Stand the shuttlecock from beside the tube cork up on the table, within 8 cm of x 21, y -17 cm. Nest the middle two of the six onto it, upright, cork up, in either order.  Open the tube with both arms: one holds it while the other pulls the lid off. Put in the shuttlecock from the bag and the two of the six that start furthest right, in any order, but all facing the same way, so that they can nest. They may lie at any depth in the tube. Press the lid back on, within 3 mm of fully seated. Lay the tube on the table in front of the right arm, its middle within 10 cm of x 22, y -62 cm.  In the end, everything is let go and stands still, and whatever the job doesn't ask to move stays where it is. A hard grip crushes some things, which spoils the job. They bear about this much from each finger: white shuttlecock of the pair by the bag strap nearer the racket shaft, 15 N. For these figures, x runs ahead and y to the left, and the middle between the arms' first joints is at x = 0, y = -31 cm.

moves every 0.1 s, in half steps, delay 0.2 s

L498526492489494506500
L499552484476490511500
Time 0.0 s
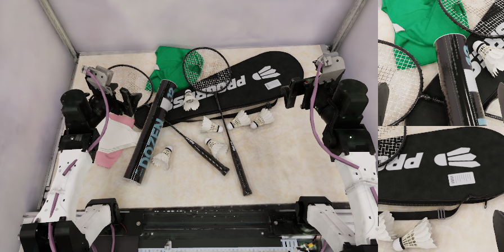C561 R570666377476522595597499525087 L444673380545513588589494455087

L503574473465486518500
L507582464459486521500
L510580461460486523500
L510576461460484525500
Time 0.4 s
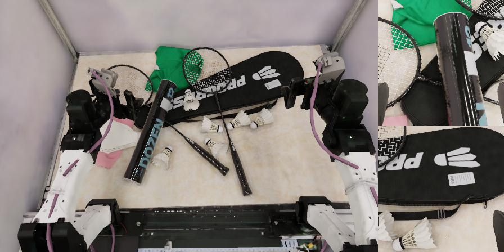C561 R570666377476522595597499525087 L445682377541528587591492460087

L513572463462486524500
L513566467464486524500
L504544481475488517500
L501532485479488515500
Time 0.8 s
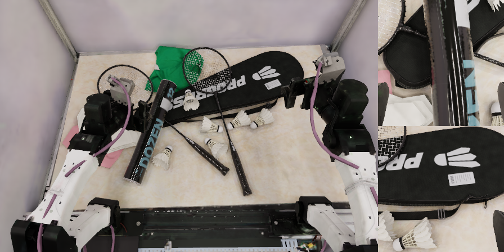C561 R570666377476522595597499525087 L450695370534550580593495463087

L500518492484488512500
L507512494488490509500
L511508496489492506500
L507496503495492503500
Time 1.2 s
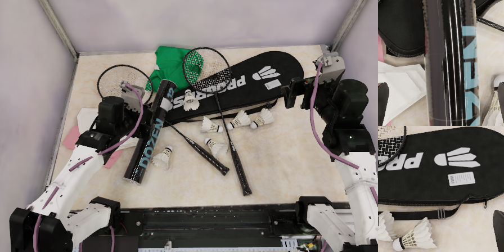C561 R570666377476522595597499525087 L451703367527563573594498466087

L503490505496492501500
L504488507498492500500
L507488505498492500500
L509492504496494501500
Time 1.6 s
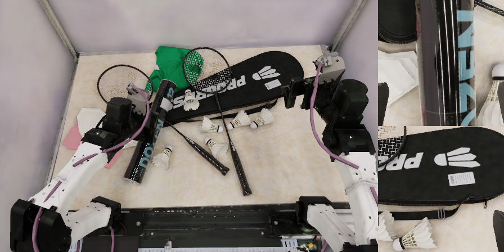C561 R570666377476522595597499525087 L451707365524567570595499468087

L509492504496494501500
L506490507498494500500
L506484507
L504480509504496499500
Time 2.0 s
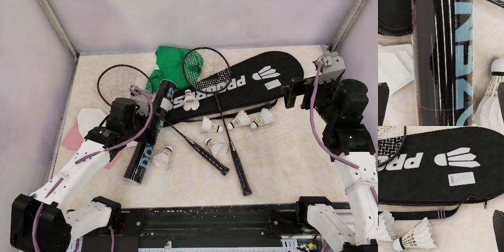C561 R570666377476522595597499525087 L452709364522571567595500469087

L504478511505496497500
L505476513505496497500
L505476513505496497500
L505476513505498497500
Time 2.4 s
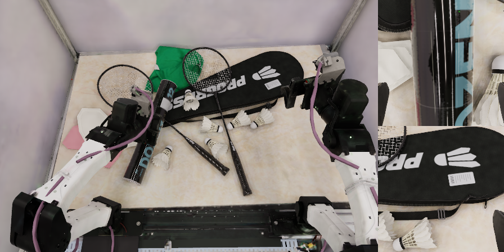C561 R570666377476522595597499525087 L452710363521572567595500470087

L504478511
L504488507
L502496502
hold
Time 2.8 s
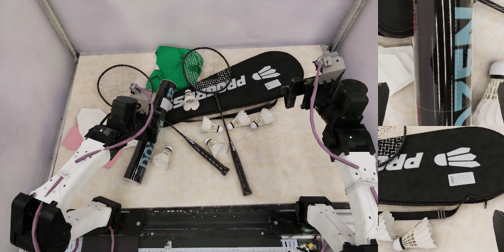C561 R570666377476522595597499525087 L452707365521570569596500471087

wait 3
L502514508502500500500
L503526514506500499500
L504550518
L503570514
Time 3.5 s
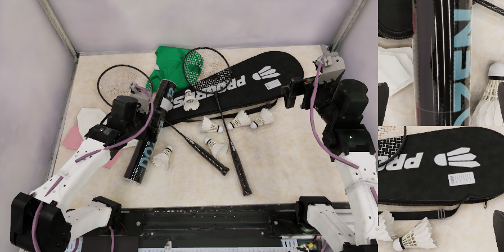C561 R570666377476522595597499525087 L453707366521570569596500471087

L500584508502500500500
L500574508
L500558510504500499500
L500544510
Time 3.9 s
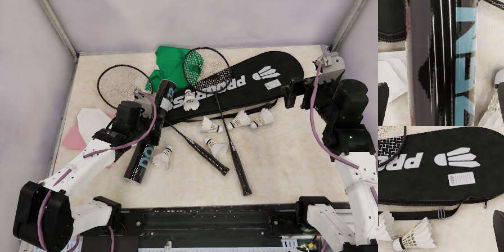C561 R570666377476522595597499525087 L453718366521571567596500471087

L500538508
L498536502504500499500
L498534500
L498528498
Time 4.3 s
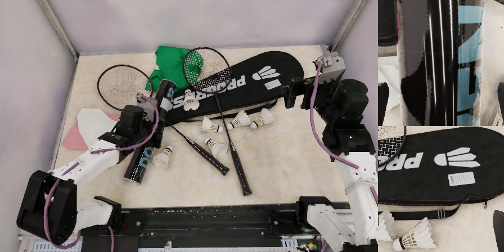C561 R570666377476522595597499525087 L454724367521570568596500471087

L496526499
L495528497
L495530497
L495532495
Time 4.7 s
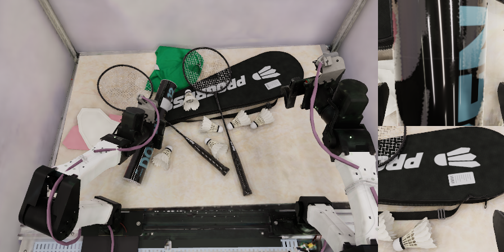C561 R570666377476522595597499525087 L454726368521570569596500471087

L495524495
L493518495
L495514495
L494514493
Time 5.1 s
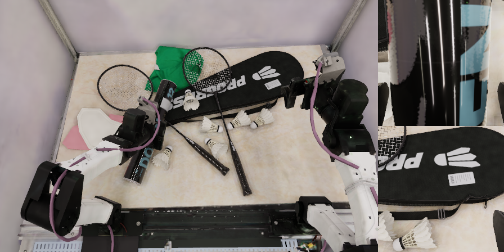C561 R570666377476522595597499525087 L454728368521570568596500471087

L494516491
L492516491
L494514491
L497506496
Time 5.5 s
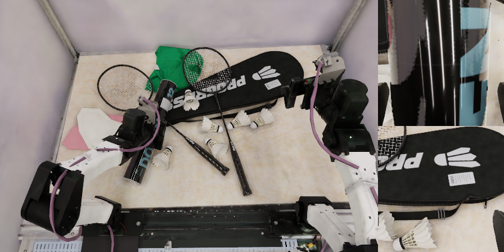C561 R570666377476522595597499525087 L454729368521570569596500471087

hold
hold
hold
hold
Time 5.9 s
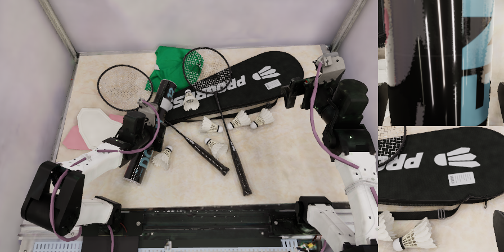C561 R570666377476522595597499525087 L454730368521569569596500471087

hold
L498502498498500500460
L498502500498500500460
L498502498498500500460
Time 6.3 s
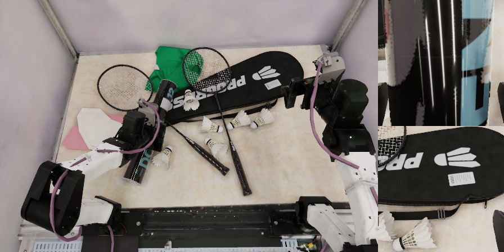C561 R570666377476522595597499525087 L454730368521569569596500471076

L500502498498500500460
L500502498498500500460
L500500498498500500460
L496488489493500504490
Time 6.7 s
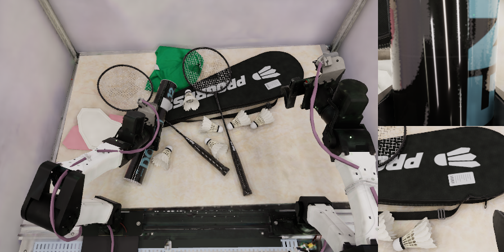C561 R570666377476522595597499525087 L453730368521569569596500471063

L494474479487500505490
L491444475485500505490
L491418475487500505490
L495422487493500504490
L500412500500494498490
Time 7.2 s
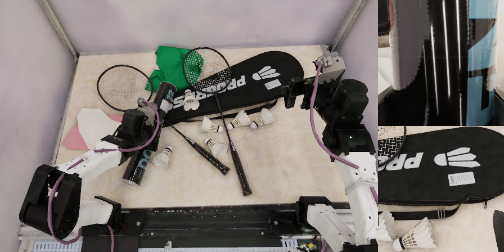C561 R570666377476522595597499525087 L452726365519575564596500471063

L499414506501488496490
L502426508501488496490
L505418523508474490490
L507420535511462485490
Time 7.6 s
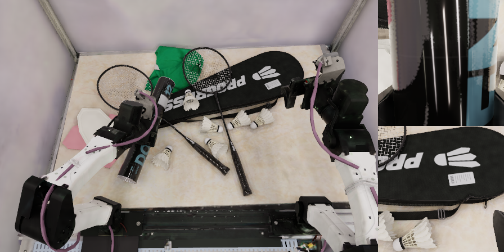C561 R570666377476522595597499525087 L452716365518576563596500473063

L509428543512450481490
L513436551512444479490
L514452546508440478490
L511462543504436479490
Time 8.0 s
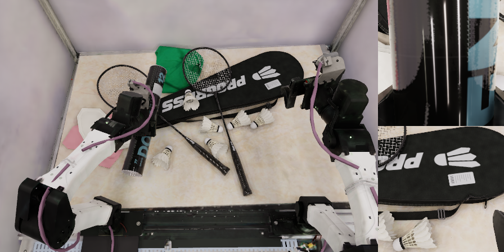C561 R570666377476522595597499525087 L453708370511573568599495490063

L510462539504436479490
L510460539504436479490
R478502501502488500500 L508458537504436481490
R455504501502476502500 L507460535502436481490
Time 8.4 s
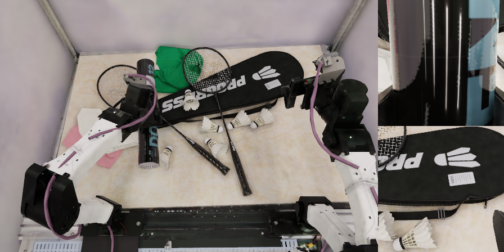C561 R570666377476522595597499525087 L455706375499574567598487516063

R427508501504462501500 L507462533503436483490
R404510502507448503500 L504464530503436483490
R420506500506456501500 L500470518504452489490
R418504499508456500500 L499470516504452489490
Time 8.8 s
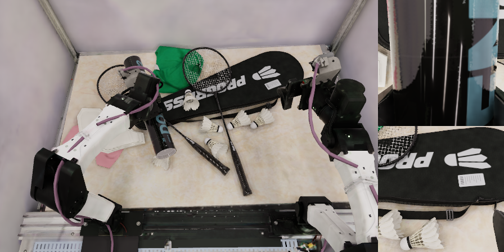C561 R564668377466522591594501535087 L457703380487576564588480542063

R412500498510452500500 L499470516502452489490
R422500498510458500500 L502470518503458493490
R418508499508456500500 L504470522505458493490
R416512499509454502500 L504470520503456493490
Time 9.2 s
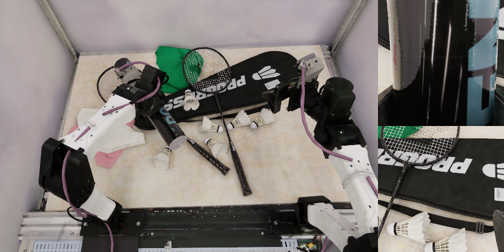C561 R553670377448521583585502553087 L458701383480578559577475559063

R428506499509460502500 L501470516503464495490
R422512496506458501500 L502468520505460493490
R417510495506454501500 L501470516503456493490
R427504495508462500500 L501470514503464495490
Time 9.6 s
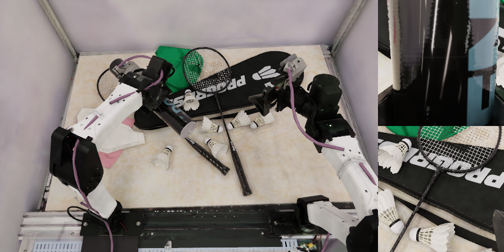C561 R543674377435521573575503566087 L459700387475580555566473570063

R422504496507458503500 L502470520503460495490
R424494497511458504500 L499474515501460496490
R430488498513462503500 L499472515502464498490
R432486498511462504500 L498476511502466500490
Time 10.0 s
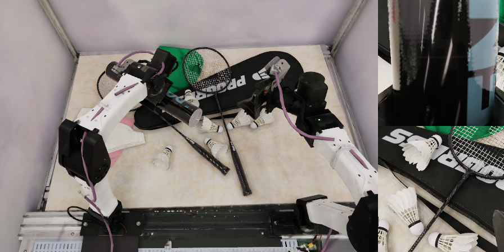C561 R533679377423523560562505578087 L461698391471582549551470580063

R438476499513466505500 L493478504500470502490
R441472500515468505500 L493476506502472502490
R447476499513470505500 L493476506502474502490
R460476496511476504500 L490478500503480504490
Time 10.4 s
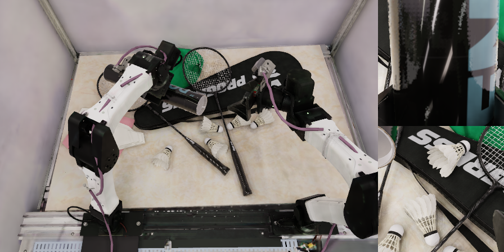C561 R525682377415522548550507586087 L463697394468584545539469587063

R467474497511480504500 L489480498501482506490
R469472498513480503500 L489482496501484506490
R467476497511480504500 L490480500503484505490
R467480497511480504500 L489482498503484505490
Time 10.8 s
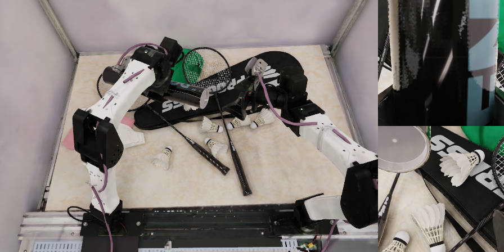C561 R521682377412522542544506590087 L463696395467585542532468589063

R469482496509480504500 L489482498501484506490
R469478496509482504500 L490480500501486506490
R475476497511484504500 L489482498501488506490
R479474496511488504500 L488484492502492508490
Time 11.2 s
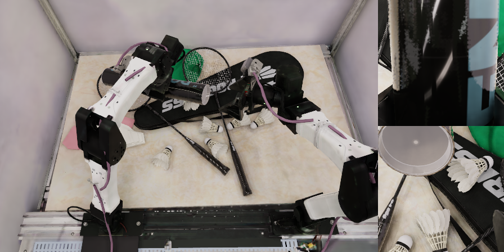C561 R518683377410521537539507592087 L464695396466585540527468591063

R485474495511490504500 L488484490502494508490
R485476497509490502500 L490484492504494507490
R487478497509490502500 L489484494504496507490
R487478497509490502500 L489484496504496507490
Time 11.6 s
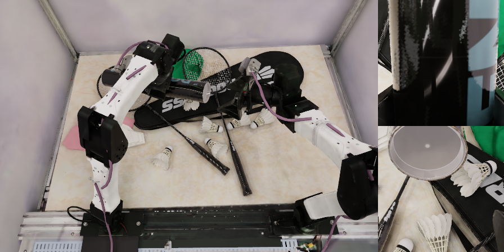C561 R517683377409520536538506593087 L463695396465585539525469592063

R489482496507492503500 L493486497503498505490
R493490497 L498488498
R496496499 L500494498
hold
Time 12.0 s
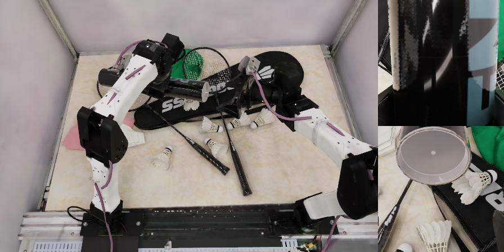C561 R515680377407518533534503594087 L462694396462584539524468592063

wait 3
R487500507
R476500513
R461502516
R459506521498502500500
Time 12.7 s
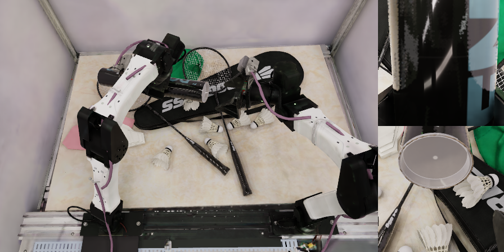C561 R513680377406517531532502595087 L462694395461584539524469592063

R467506519
R474504522498506500500
R481502518498508500500
R483502518498506500500
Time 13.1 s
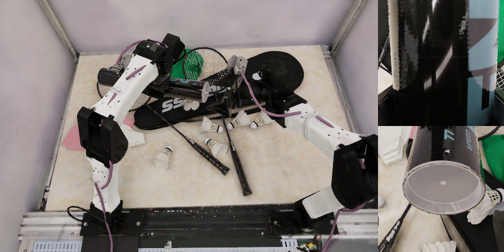C561 R506681378406518528528502596087 L462694395461584539524469592063

R485504515498506500500
R489504515496508501500
R489504515496508499500
R489502515496508499500
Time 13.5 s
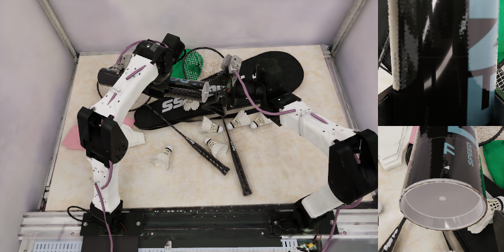C561 R503681379405517527528501596087 L462693395461584539524469592063

R489502517498508500500
R495506513496508499500
R500508510496508499500
R504504509496508499500
